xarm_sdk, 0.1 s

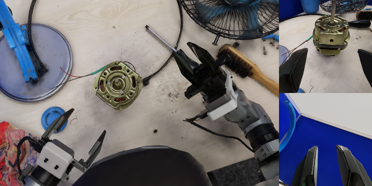R 259 -111 211, 57 52 64, 25 -85 46, 23. L 193 90 113, 65 -72 -24, -76 -65 -10, 69. Camera 113 5 709, 19 -5 -98, -25 -97 0
right.set_servo_cartesian([258.6, -111.5, 211.2, 35.7, -38.1, 172.7])
right.set_gripper_position(239)
left.set_servo_cartesian([192.8, 89.7, 112.7, -157.6, -75.2, -71.1])
left.set_gripper_position(722)

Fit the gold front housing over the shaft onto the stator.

finish()
